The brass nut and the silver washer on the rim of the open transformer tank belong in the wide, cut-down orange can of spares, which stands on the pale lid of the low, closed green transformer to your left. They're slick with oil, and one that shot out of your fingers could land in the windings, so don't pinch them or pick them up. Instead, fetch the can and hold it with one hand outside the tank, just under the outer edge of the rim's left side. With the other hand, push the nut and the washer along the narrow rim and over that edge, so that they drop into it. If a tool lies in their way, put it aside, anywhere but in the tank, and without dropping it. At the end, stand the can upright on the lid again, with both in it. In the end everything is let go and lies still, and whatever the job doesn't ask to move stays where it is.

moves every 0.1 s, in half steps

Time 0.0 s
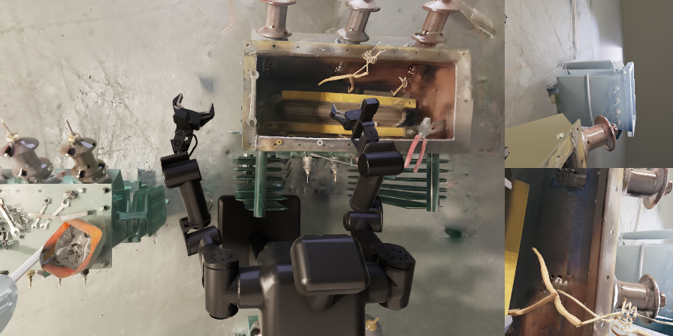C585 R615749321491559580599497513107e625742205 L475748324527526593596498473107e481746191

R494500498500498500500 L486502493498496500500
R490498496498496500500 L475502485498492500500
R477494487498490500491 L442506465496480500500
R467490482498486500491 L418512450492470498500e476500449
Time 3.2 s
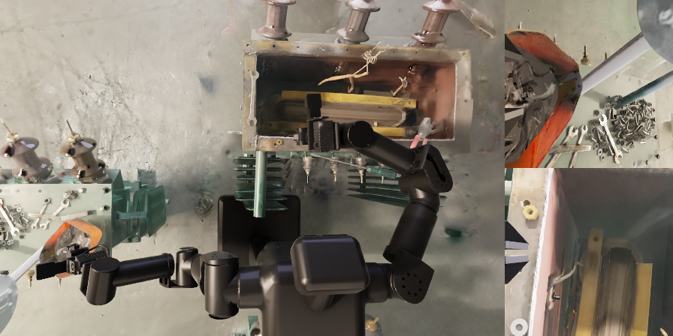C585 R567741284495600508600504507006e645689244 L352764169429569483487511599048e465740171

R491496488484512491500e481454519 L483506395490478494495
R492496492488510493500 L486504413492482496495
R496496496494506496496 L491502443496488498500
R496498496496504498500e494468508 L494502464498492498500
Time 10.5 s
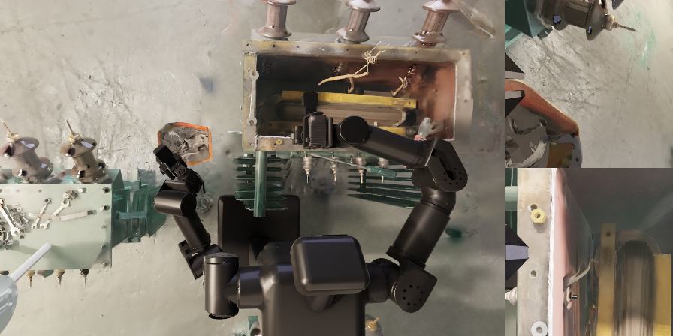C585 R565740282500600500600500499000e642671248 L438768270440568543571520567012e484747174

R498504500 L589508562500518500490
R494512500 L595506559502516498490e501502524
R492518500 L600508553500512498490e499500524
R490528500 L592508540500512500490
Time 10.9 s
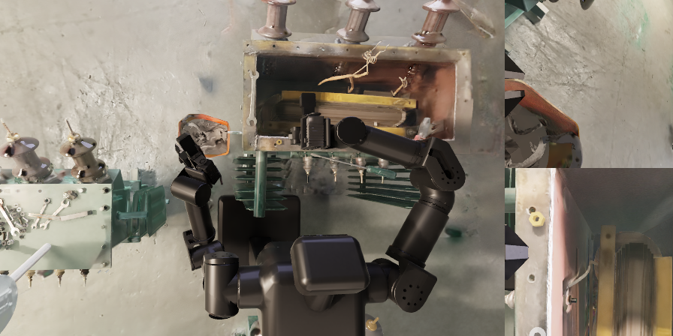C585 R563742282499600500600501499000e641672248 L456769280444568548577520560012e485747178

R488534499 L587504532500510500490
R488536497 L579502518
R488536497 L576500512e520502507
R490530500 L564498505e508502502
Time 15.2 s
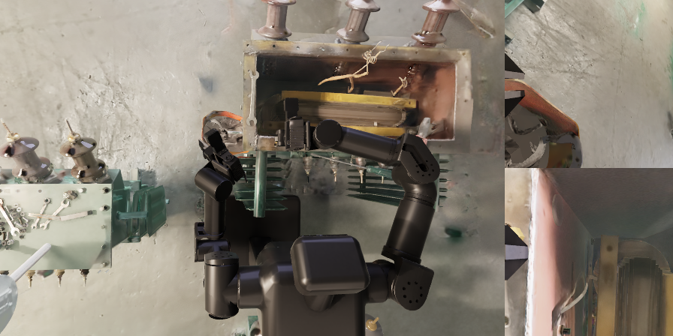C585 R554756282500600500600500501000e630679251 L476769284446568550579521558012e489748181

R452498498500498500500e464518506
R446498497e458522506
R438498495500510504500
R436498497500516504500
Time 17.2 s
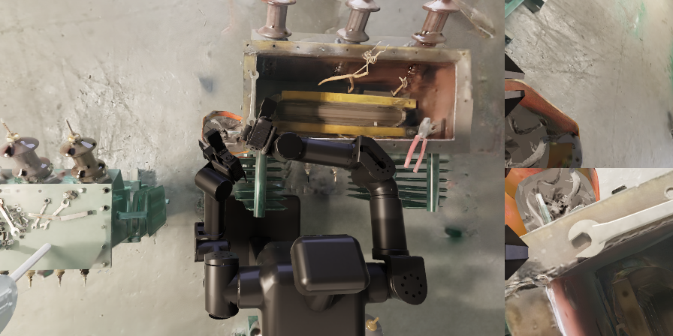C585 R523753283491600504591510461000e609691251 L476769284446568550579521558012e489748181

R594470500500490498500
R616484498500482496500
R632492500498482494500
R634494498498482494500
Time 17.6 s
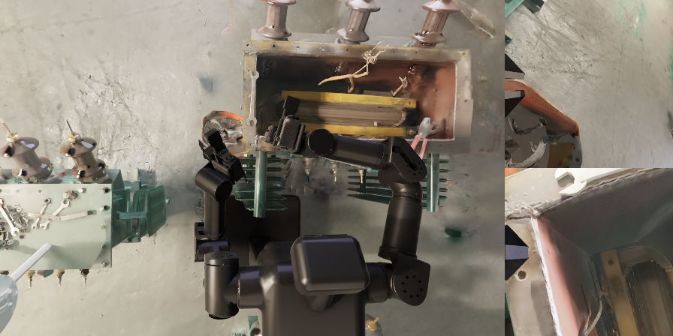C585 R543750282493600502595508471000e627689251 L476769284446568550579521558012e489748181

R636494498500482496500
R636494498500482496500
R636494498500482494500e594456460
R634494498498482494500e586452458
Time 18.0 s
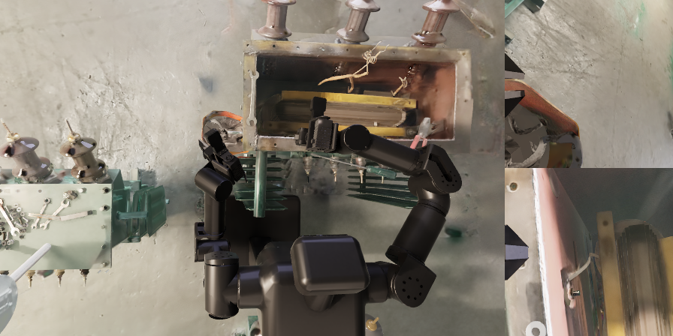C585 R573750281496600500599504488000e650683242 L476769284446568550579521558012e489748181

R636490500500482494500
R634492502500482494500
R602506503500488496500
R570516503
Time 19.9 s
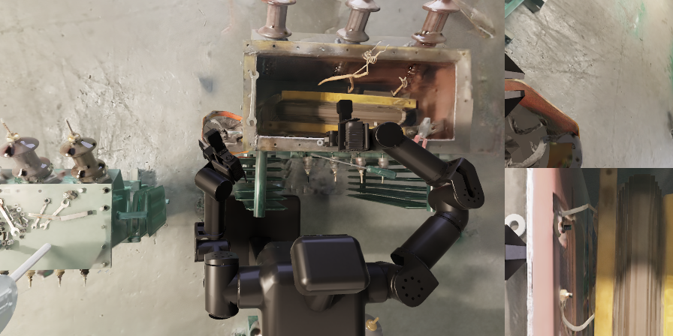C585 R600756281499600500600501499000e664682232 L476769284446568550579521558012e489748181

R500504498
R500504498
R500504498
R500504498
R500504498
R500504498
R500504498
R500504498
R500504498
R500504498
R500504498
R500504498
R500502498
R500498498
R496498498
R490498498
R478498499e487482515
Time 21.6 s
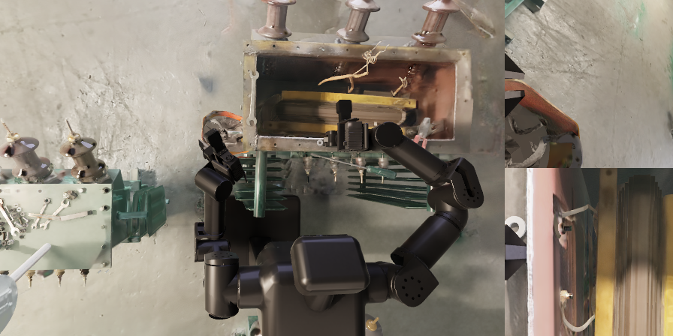C585 R599756281499600500600501498000e663682233 L476769284446568550579521558012e489748181

R472500499500498500500e483480519
R464498500500494498500
R456498500500494500500
R444500499500494500500
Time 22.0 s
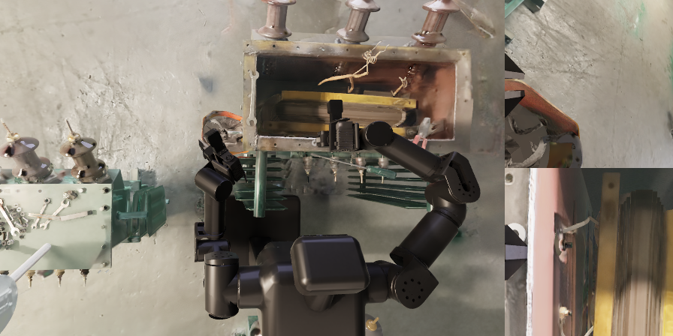C585 R591756281500600500600500502000e658680237 L476769284446568550579521558012e489748181

R438500499500494500500
R428500497500492500500
R426500494e448488536
R422500494e444488533
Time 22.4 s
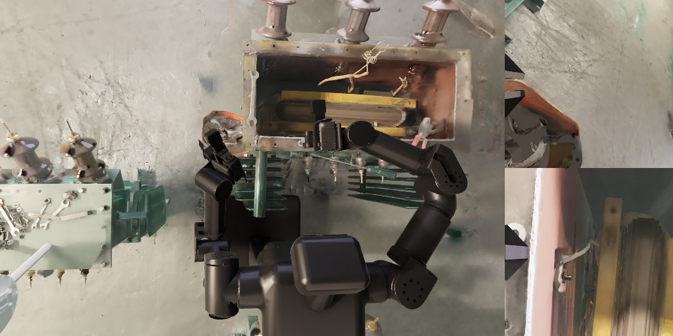C585 R578756281500600500600500504000e651680243 L476769284446568550579521558012e489748181

R500500500500500500500
R500500500
R496508500
hold
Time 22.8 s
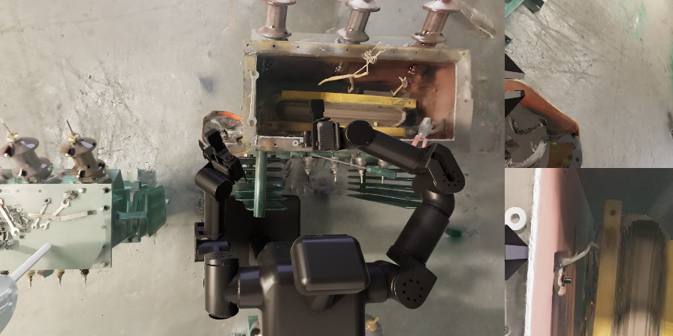C585 R577756281499600500600501504000e650681243 L476769284446568550579521558012e489748181

R506500502
R502500500
hold
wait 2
R496498500500504500500e498490502
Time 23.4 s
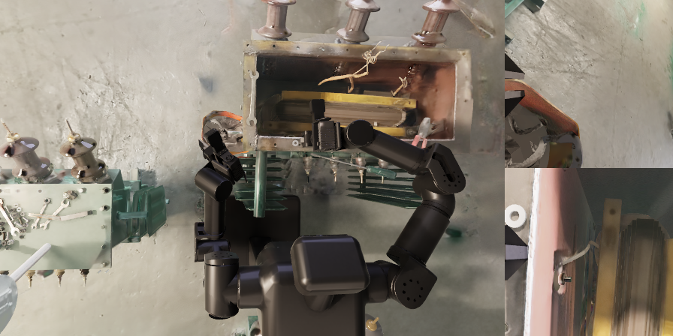C585 R578756281499600500600501504000e650681243 L476769284446568550579521558012e489748181

R486498495500510500500e490472508
R484498495500508498500e488466509
R492498496e492480508
hold
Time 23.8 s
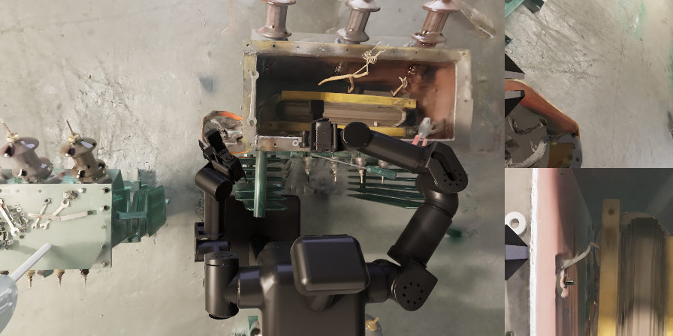C585 R576756280500600500600500499000e648676245 L476769284446568550579521558012e489748181

hold
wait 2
R494498500
R488498499
R478500501
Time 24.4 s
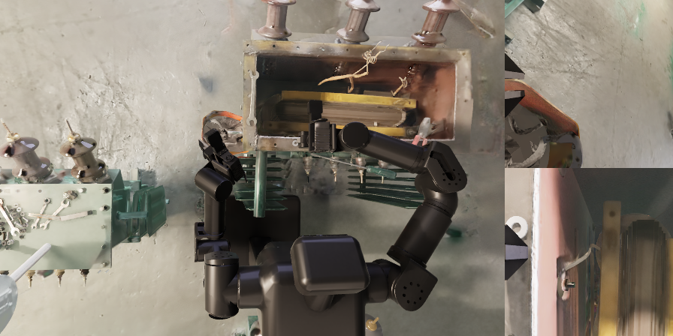C585 R574756280500600500600500499000e647676245 L476769284446568550579521558012e489748181

R472500503
R464500500500496500500
R458500500500494500500
R450500500500494500500
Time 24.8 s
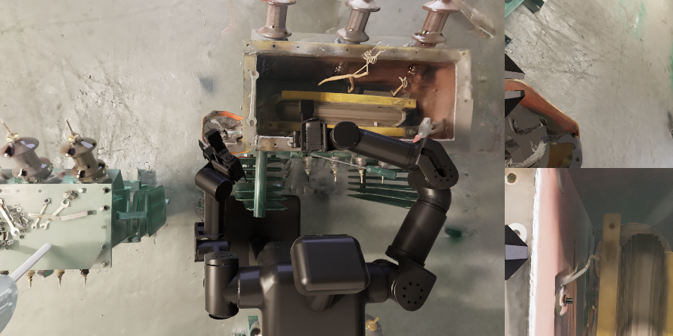C585 R568756280500600500600500501000e642677248 L476769284446568550579521558012e489748181

R442500499500494500500
R436500497
R432500495500496502500
R432500495500502502500
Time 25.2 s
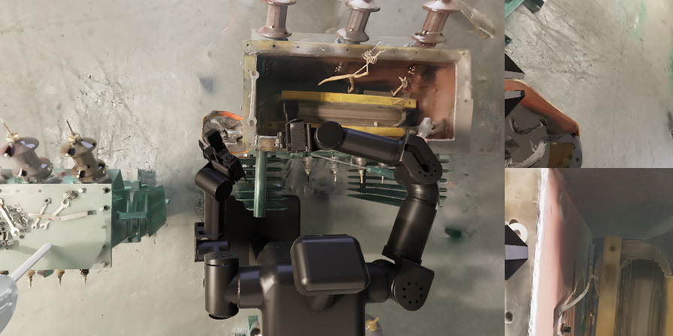C585 R554756280500600500600500504000e631678251 L476769284446568550579521558012e489748181

R432500497500510500500
R432500495500520500500e452532506
R432500495500528502500e454540502
R434502495498528506500
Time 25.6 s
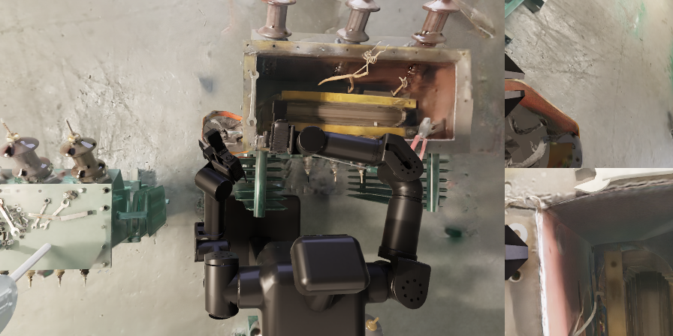C585 R541756280500600501599500488000e621683253 L476769284446568550579521558012e489748181

R436500501500526508500
R444500505500522508500
R448500504500518508500e464532496
R454500508502516506500e466534494
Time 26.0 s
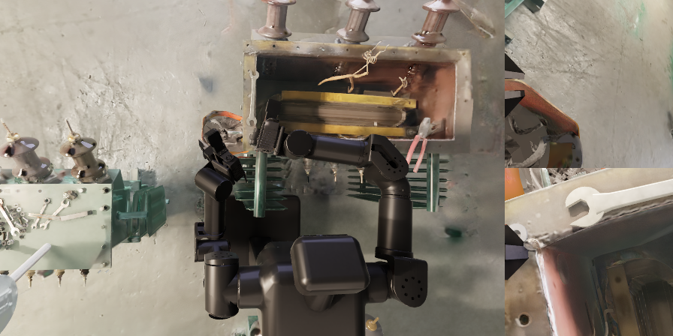C585 R531756281496600502596505474000e614687253 L476769284446568550579521558012e489748181

R454502506500514506500
R458500508500512506500
R461500510502512506500
R465500510502510504500
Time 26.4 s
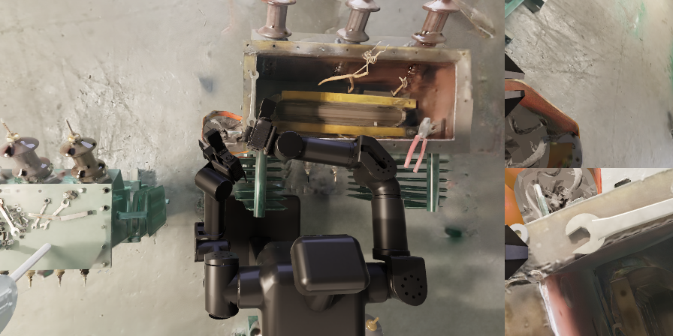C585 R523756283492600503593509465000e608690252 L476769284446568550579521558012e489748181

R465500510500510504500
R474500509500508502500e474520493
R482498505e484520493
R494496498
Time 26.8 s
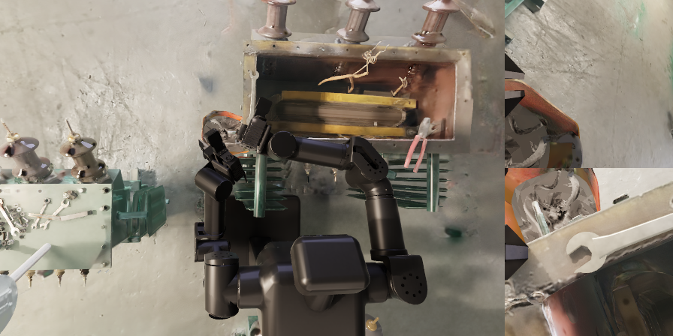C585 R518756284491599504591510460000e602692251 L476769284446568550579521558012e489748181

R506488500
R514480501
R520472503
R516476503
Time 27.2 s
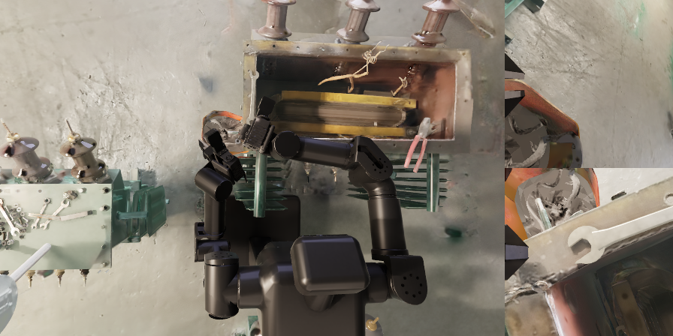C585 R520753284491600504591510461000e605691251 L476769284446568550579521558012e489748181

R510484504
R504492502
R502496502
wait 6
R504496498500502502514 L490500500
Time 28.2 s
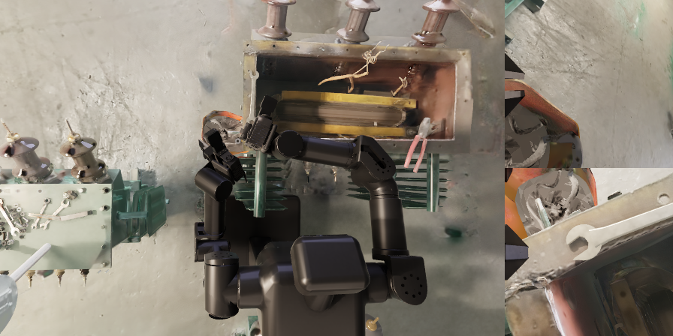C585 R521751284491599504591510460001e607691252 L476769284446568550579520558012e489748181

R510494496500502502508 L482500501
R520488491500500500519 L458500500
R529484487500500500514 L438500499
R539478486500500500533 L414500492
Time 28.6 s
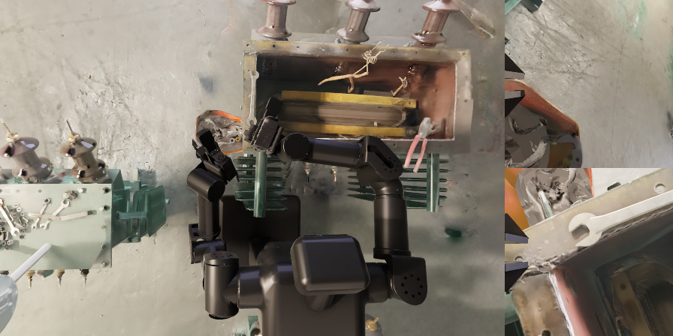C585 R526749282490599504591510460023e612690252 L468769284447568550580519557012e484747180

R545476484500500500526 L402500487500496502490e437486483
R547474484502500500539 L393498471500492502490e439484471
R547474482502500500527 L390494457500490502490
R545474482500500500537e550474498 L393492441498486502490
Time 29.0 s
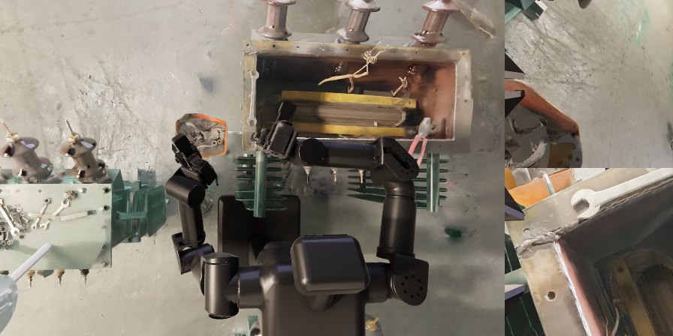C585 R534744279491599504591510460064e621689252 L451769280445568549577519561012e475745176

R543474484500500500525e548472498 L395490431498484502490
R539478490502500500529 L404492423498482502490
R533484490500500500517 L408492420498480504490
R520490493500500500514 L406494407498476502490
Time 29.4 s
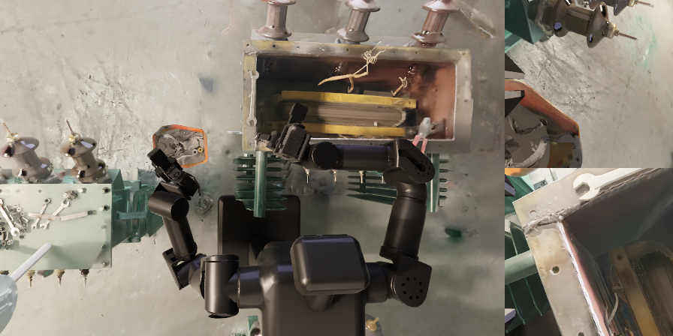C585 R542739276490599504591510460101e630685251 L429766263438568540567520571012e471742165

R512492497500500500507 L405494397500474500490
R504498498 L398496381500468502490
R502498500 L394498369498464502490
L394498363498462500490e499474432
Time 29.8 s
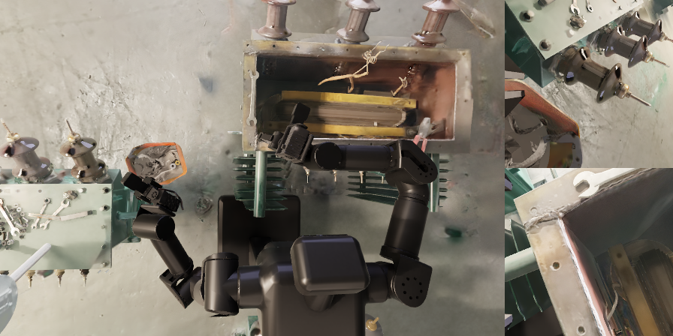C585 R544739275490599504591510460106e631685250 L412765244432568527552520583012e472739154

L398498361498462500490e497470438
L400498363496464502490
Re500490502 L408498371498464502490
Re500488502 L412498376500466500490
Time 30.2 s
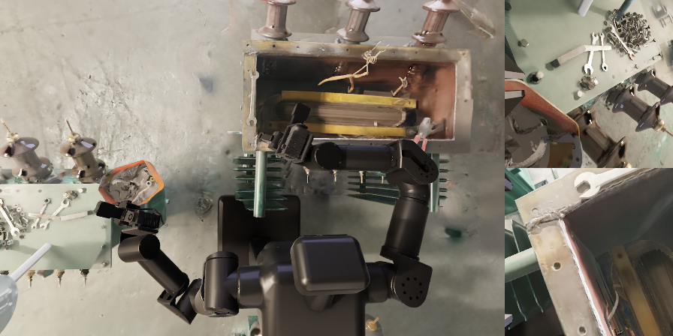C585 R543738275490599504591510460106e631684251 L390765215427568507527519594012e472734144

L410498376498466500490
L410496376498466500490e481474471
L412496380500468502490e475470473
L411496384498472502490
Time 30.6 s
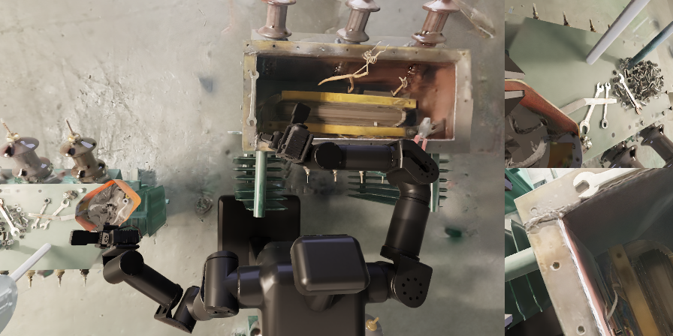C585 R544738275490599504591510460106e631683251 L375765194428568492507519598012e470731140

L415498388498476502490
L419498398498480502490
L423500398498480502490
L423502402498484502490
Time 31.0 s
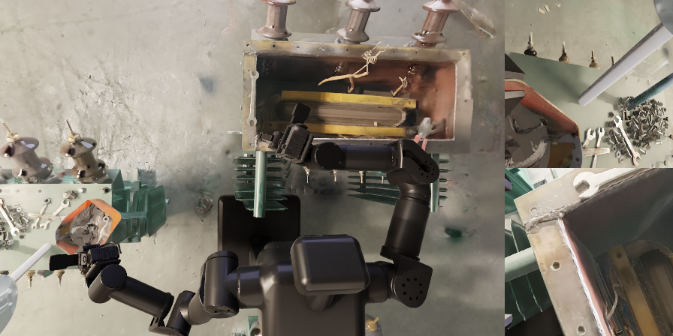C585 R544739275490599504591510460106e631683251 L358768170430569480491519598012e465726137

L424504404498486502490
L428506408498486502490
L430508413498486502490
L447522439498492500490
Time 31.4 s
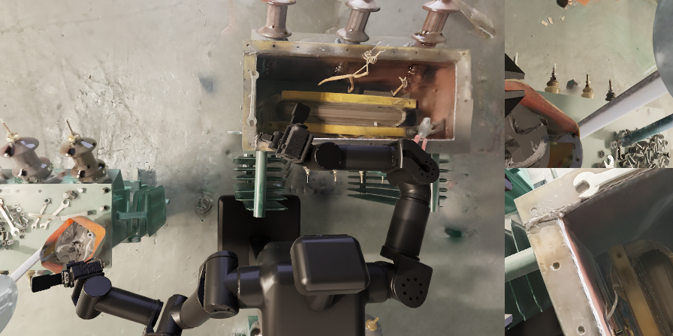C585 R544739275490599504591510460106e631683251 L346771155432568474483520597012e459722137

L464534464498496500490
L483536487
L490528496
L492516502
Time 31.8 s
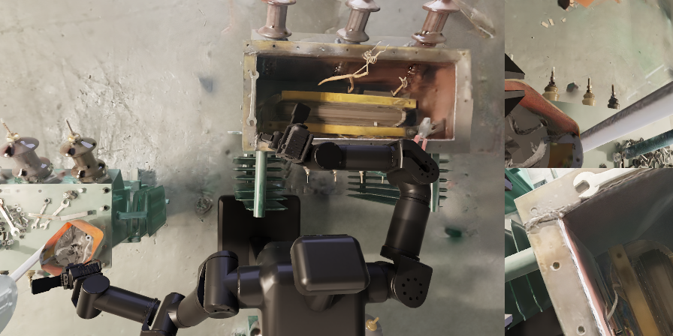C585 R544739275490599504591510460106e631683251 L342778150432568472481520596012e456721139

L496510502
L500508500
L502506500
L502504500
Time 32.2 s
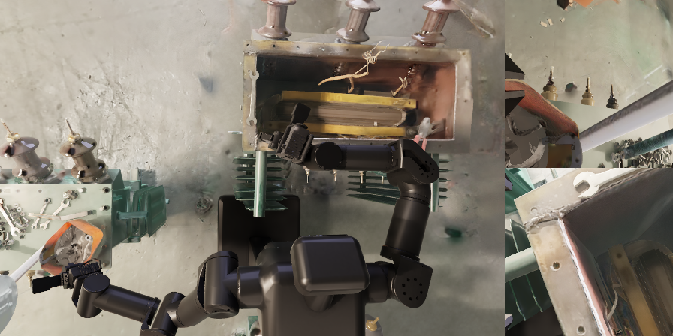C585 R544739275490599504591510460106e631683251 L341778150432568472480520596012e456721139

L502504500
L502504500
L502504500
L502504500
L502504498
L502504498
hold
L502502500500500500525
L502502500500500500525
L500500498500500500520
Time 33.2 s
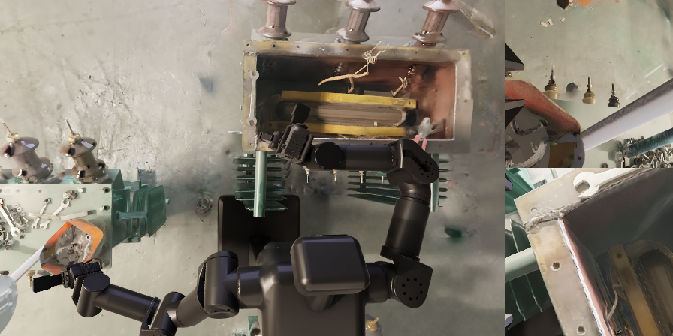C585 R544739275490599504591510460106e631683251 L341779150432568472481520596032e456721140

L498498496500498500506
L498498498
hold
L498496500
